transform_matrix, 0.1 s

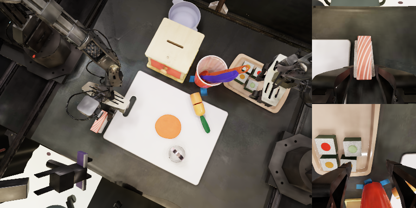R 165 -226 79, 0 4 -100, -100 0 0, 57. L -130 194 18, -64 2 -77, 1 100 1, 35. Camera -137 -9 707, 18 8 -98, 43 -90 0
right matrix: -0.004 -1.000 0.000 0.165 -0.999 0.004 0.038 -0.226 -0.038 0.000 -0.999 0.079; gripper: 0.057
left matrix: -0.768 0.013 -0.640 -0.130 0.004 1.000 0.016 0.194 0.640 0.010 -0.768 0.018; gripper: 0.035

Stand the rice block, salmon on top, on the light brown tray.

right matrix: 0.031 -1.000 -0.003 0.136 -0.997 -0.031 0.072 -0.220 -0.073 0.001 -0.997 0.088; gripper: 0.058
left matrix: -0.768 0.004 -0.640 -0.130 -0.003 1.000 0.009 0.191 0.640 0.009 -0.768 0.046; gripper: 0.000
